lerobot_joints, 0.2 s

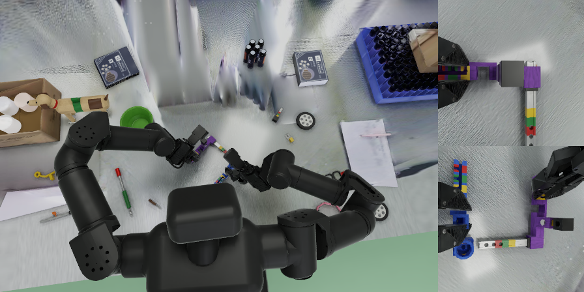R joints -24 -60 54 -136 -79 55 -36, 305 -96 66, 35 36 -86, 72 -69 0, 20. L joints -96 28 -131 -107 119 27 34, 374 60 30, 19 -18 -97, -70 -71 -1, 20. Camera 43 -41 1224, 30 -1 -96, -4 -100 -1
{"right_j1.pos": -24.3, "right_j2.pos": -59.6, "right_j3.pos": 54.1, "right_j4.pos": -135.9, "right_j5.pos": -79.1, "right_j6.pos": 55.0, "right_j7.pos": -35.5, "right_grip.pos": 18, "left_j1.pos": -96.3, "left_j2.pos": 27.5, "left_j3.pos": -130.7, "left_j4.pos": -107.3, "left_j5.pos": 119.4, "left_j6.pos": 26.8, "left_j7.pos": 33.5, "left_grip.pos": 19}

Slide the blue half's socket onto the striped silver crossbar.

{"right_j1.pos": -23.1, "right_j2.pos": -60.1, "right_j3.pos": 54.3, "right_j4.pos": -134.8, "right_j5.pos": -75.9, "right_j6.pos": 52.0, "right_j7.pos": -32.1, "right_grip.pos": 0, "left_j1.pos": -96.3, "left_j2.pos": 27.5, "left_j3.pos": -130.7, "left_j4.pos": -107.3, "left_j5.pos": 119.4, "left_j6.pos": 26.8, "left_j7.pos": 33.5, "left_grip.pos": 0}
